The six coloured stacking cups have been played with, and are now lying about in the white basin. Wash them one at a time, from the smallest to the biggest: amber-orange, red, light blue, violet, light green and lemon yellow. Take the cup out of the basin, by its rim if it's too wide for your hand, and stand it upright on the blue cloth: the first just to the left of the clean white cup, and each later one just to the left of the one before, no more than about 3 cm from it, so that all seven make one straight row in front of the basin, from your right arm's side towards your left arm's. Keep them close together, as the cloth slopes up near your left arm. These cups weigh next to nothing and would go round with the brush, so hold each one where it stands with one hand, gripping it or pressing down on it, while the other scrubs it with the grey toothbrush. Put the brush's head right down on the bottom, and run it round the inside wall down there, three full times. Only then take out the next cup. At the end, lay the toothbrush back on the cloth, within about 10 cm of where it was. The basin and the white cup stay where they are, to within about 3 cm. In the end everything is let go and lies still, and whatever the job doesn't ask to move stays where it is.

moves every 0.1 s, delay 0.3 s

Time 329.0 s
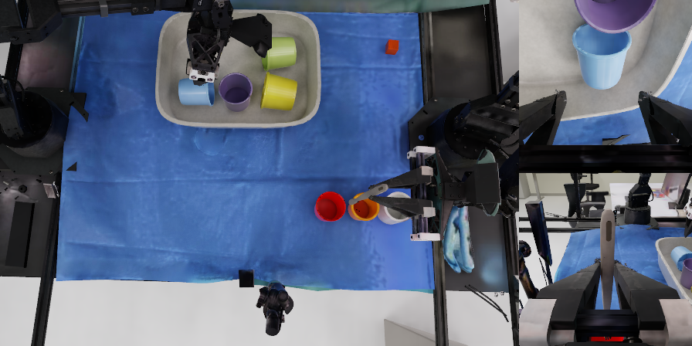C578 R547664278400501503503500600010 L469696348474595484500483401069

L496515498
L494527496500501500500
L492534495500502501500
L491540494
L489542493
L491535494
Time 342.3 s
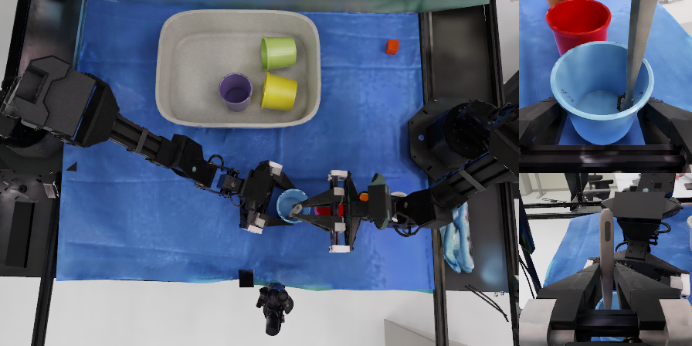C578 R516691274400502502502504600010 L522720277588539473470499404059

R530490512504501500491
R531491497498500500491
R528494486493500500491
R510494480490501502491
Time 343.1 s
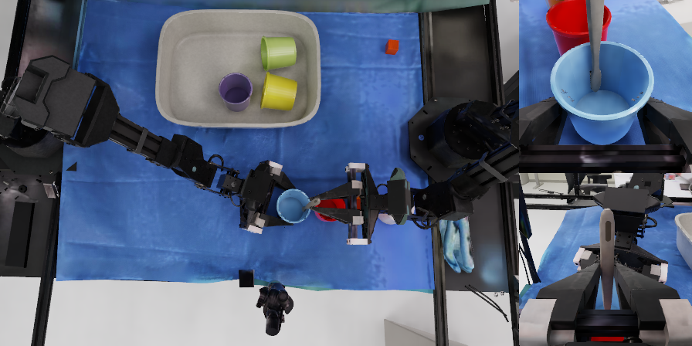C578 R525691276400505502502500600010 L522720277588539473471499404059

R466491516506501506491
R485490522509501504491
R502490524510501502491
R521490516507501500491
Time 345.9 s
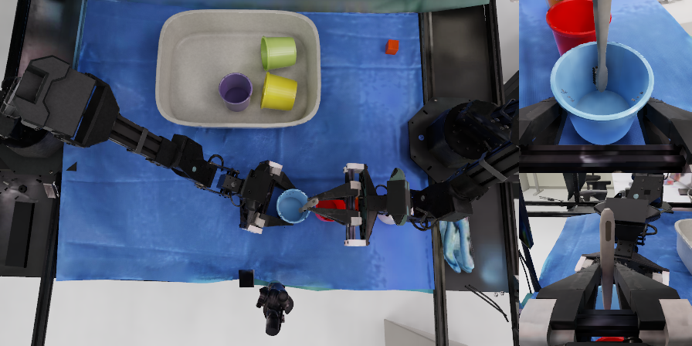C578 R523688275400502502502500600010 L522720277588539473470499404059

R496466505
R499456503 L499500500500500500514
R499451502 L500499499500500500511
R506457503498506500491 L500499500500500500509
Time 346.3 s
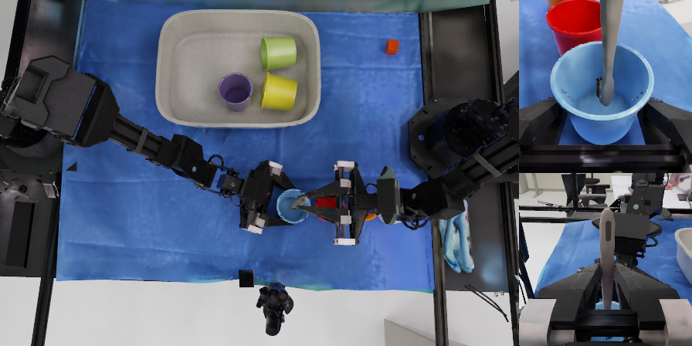C578 R519684276400501503503498600010 L522720277588539473470499404059

R514463504497511501491 L503492500
R521480502497512500491 L500490501
R523492501498512499491 L496490501
R515499501499509499491 L484487504
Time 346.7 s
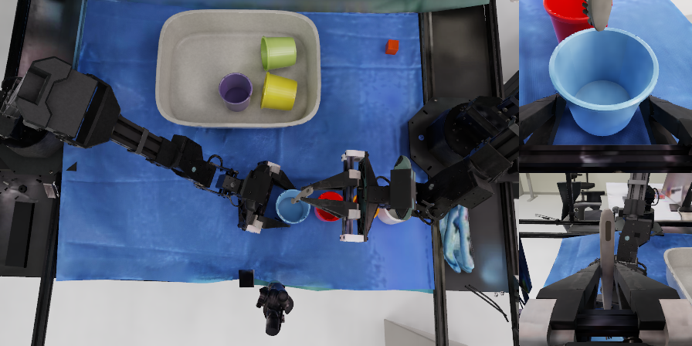C578 R520668278400500507507498600010 L521723277587542473471499404068

R506500500499504499491 L475479507
L469459512502500496500
L467441516505501495500
L481431527522506491500
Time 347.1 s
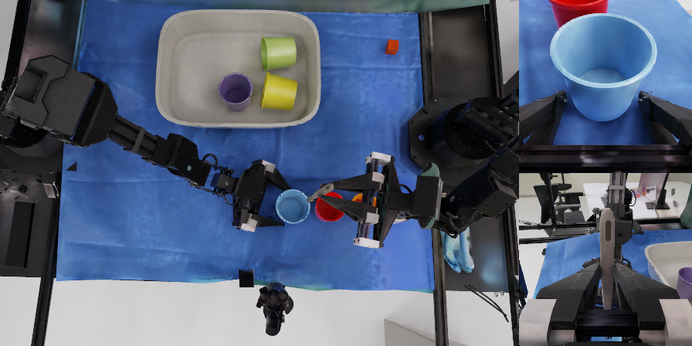C578 R527664278402501519519499598010 L517723278586543473470499404068

R499500498 L495432539539510489500
L502446551549512491500
L502457553552513494500
L500469552552515498500
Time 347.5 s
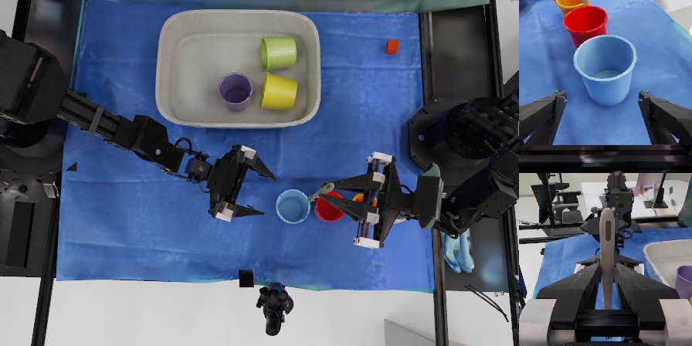C578 R527664278402501520520500598010 L507706285587542475465519408068

L500473552552516500500
L499474552552518502500
L498475552550519504500
L494478552549521508500
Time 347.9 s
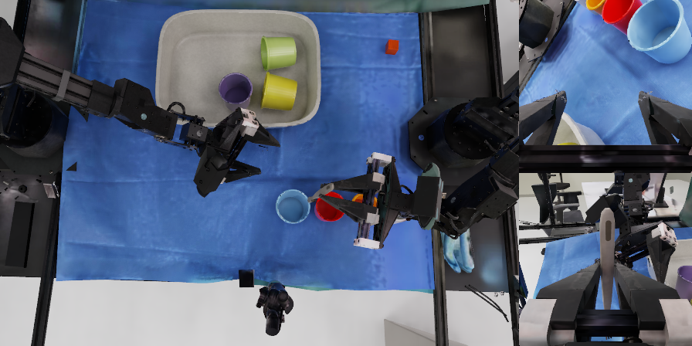C578 R527664278402502520520500598010 L507696303585551487450571450069

L493482549546520509500
L496484535529515507500
L493488535527517509500
L488490539532521513500
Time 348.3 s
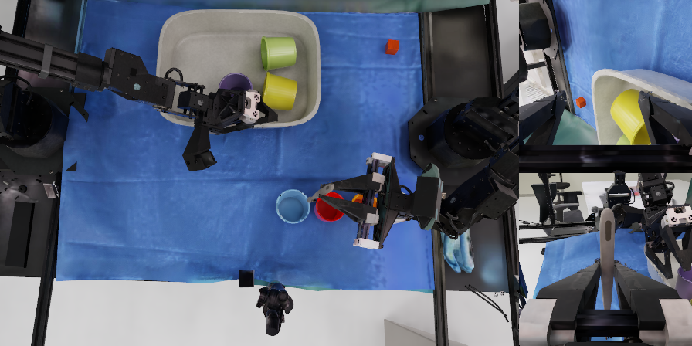C578 R527664278402502520520500598010 L504692321578562501439577518069

L483492547537526518500
L480493550538529520500
L479498546533529520500
L479503542528528520500
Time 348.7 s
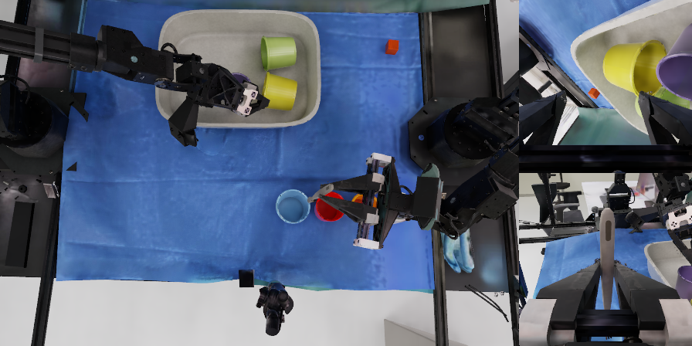C578 R527664278402502520520500598010 L499691333568573508441548565069

L488513526516516512500
L496523513507506505500
L501519503
L500512501
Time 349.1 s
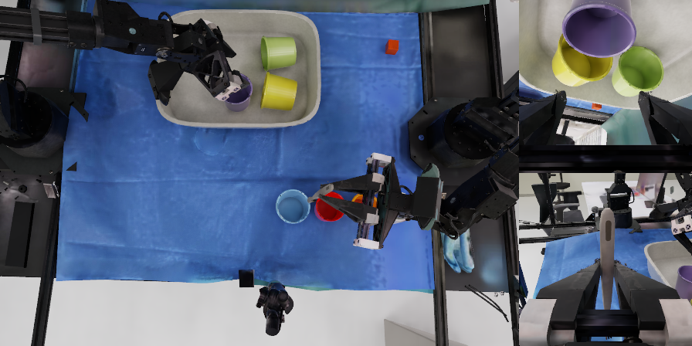C578 R527664278402502520520500598010 L492693348553584516464504593069

L500505500
L500504500
L500503500
L499505500
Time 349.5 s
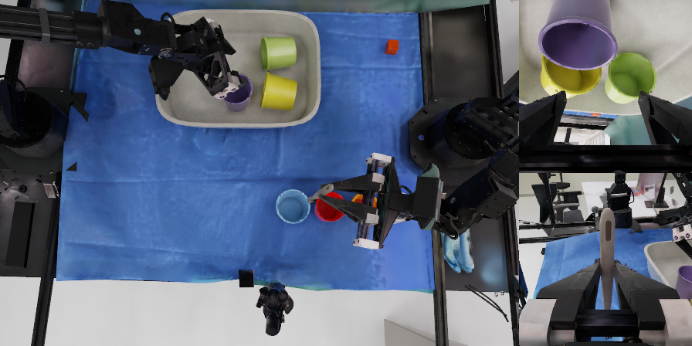C578 R527664278402502520520500598010 L491697350552584518468500595069

L500502500
hold
hold
hold
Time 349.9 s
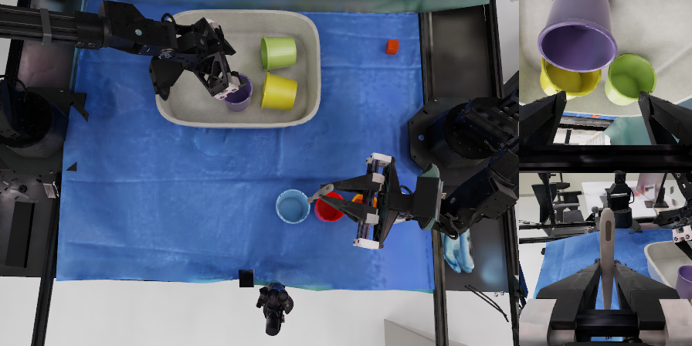C578 R527664278402502520520500598010 L491698350551584518468500595069

L497498504494493504500
L494496508489486509500
L493486511482477515500
L490481513477471521500
L489477509473469526500
L491475504471469529500
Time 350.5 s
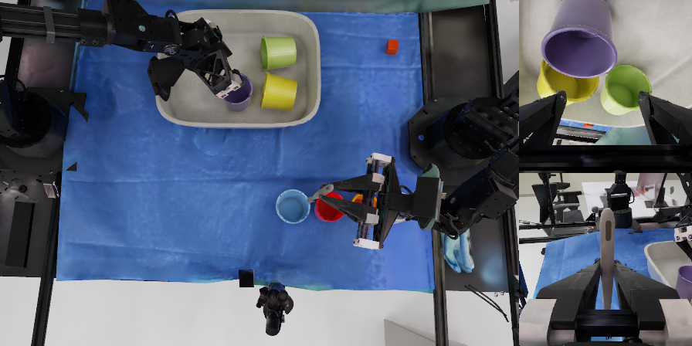C578 R527664278402502520520500598010 L489698351542590515458505591069

L493479500471474529460
L494483497472478529460
L495501495482487518468
L496516493492494507486
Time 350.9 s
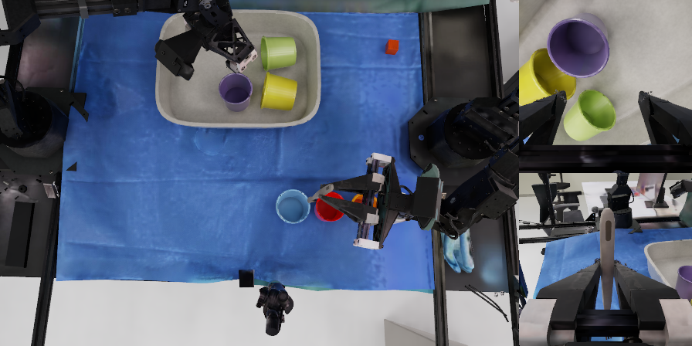C578 R527664278402502520520500598010 L485693353507600494425509565062

L500513495498498500495
L500504497
L500499498
L500498498
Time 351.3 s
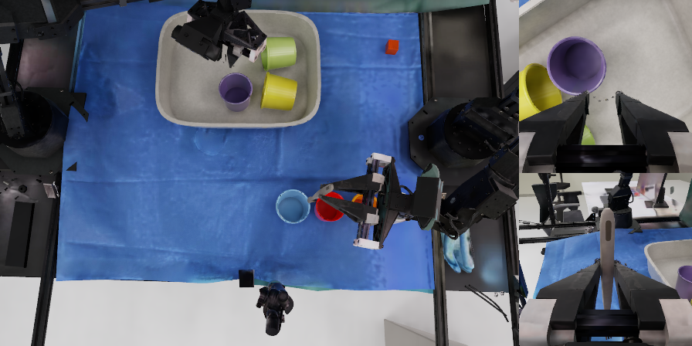C578 R527664278402502520520500598010 L483695352489596476414503551024

L500497498
L500497498
L499497498
L499496499
L500497499
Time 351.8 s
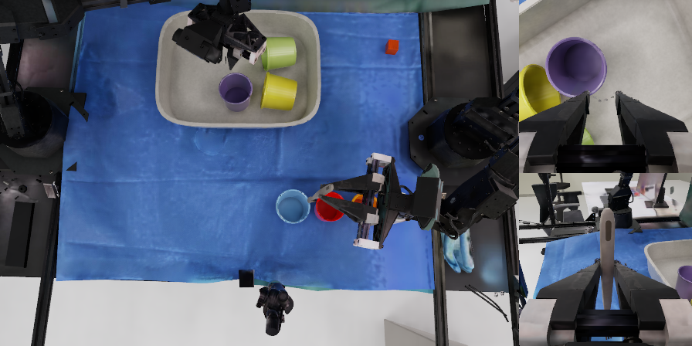C578 R527664278402502520520500598010 L483696351489596475414503551023

L500497500
L500498500
L500498500
L500498500
L500498500
L500498500
hold
L500497500
L500498500
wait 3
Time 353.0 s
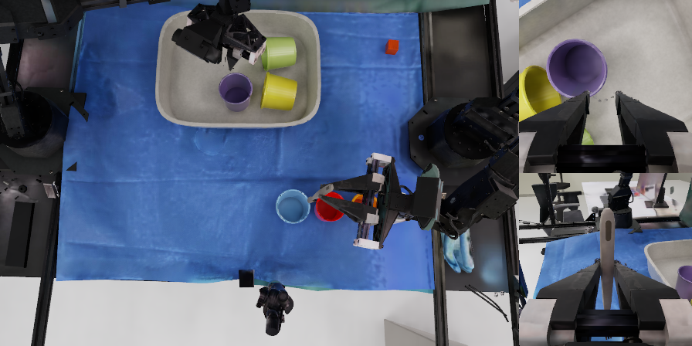C578 R527664278402502520520500598010 L483696351489596475414504551023

L498507497
L497514494
L497527490
L496536488
L497536489
L497533491
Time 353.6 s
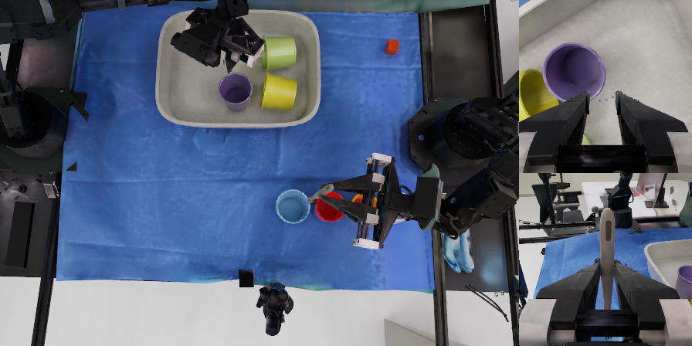C578 R527664278402502520520500598010 L482699350489596475414504550023

L498525493
L498520496
L498515498
L499512498
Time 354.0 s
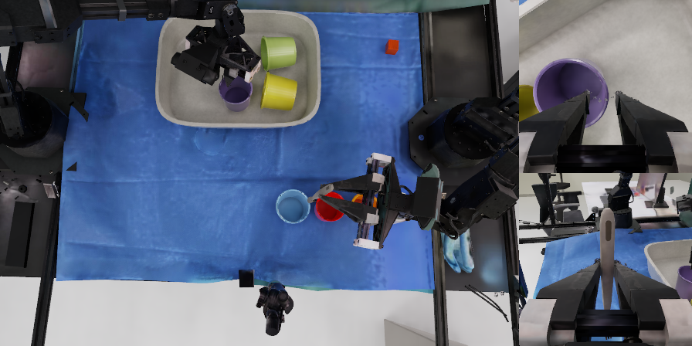C578 R527664278402502520520500598010 L481708347491597475413505550023

L499511498
L498511499
L499511498
L499511498
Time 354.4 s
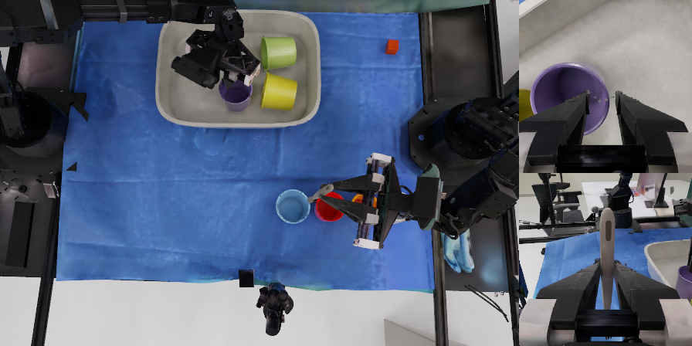C578 R527664278402502520520500598010 L481710346491597475413505550023

L499508499499501502477
L499504500500500501477
L500502499500500500490
hold
hold
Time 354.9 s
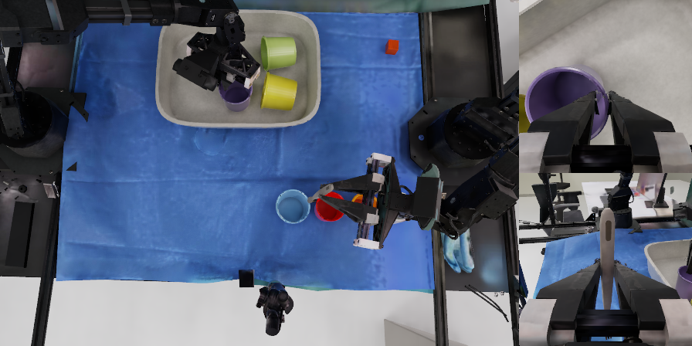C578 R527664278402502520520500598010 L481712346490596475414504550007

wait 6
L500495500
L500489500
L500471500
L501452501
L503430501
L504417502
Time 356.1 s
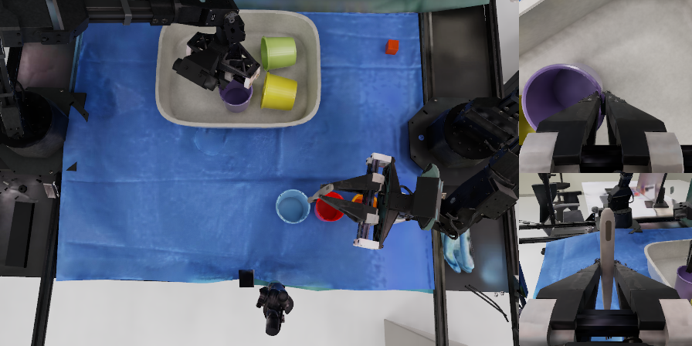C578 R527664278402502520520500598010 L480711345489596474414503551002

L512431483505489497499
L520450463509478496499
L526472440509471495499
L528485429508468493499
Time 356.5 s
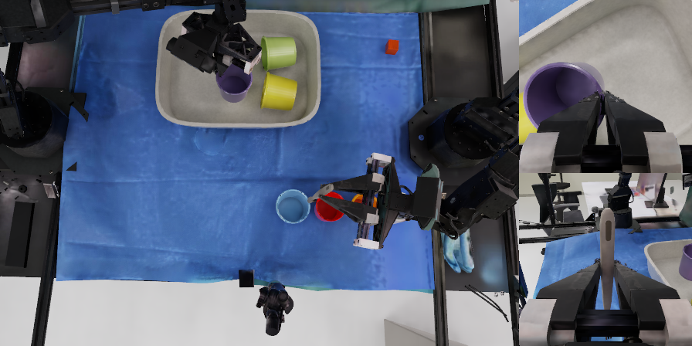C578 R527664278402502520520500598010 L481692345487596474412502548001

L522493426506466492499
L516499427503465493499
L508503428500466494499
L502507428498467495499
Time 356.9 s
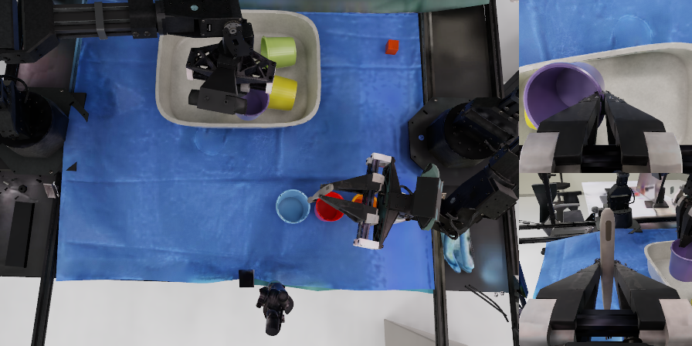C578 R527664278402502520520500598010 L489686325498598482401500512001

L496508429497468495499
L493509428495469495499
L494515434494472494499
L496521440493475494499
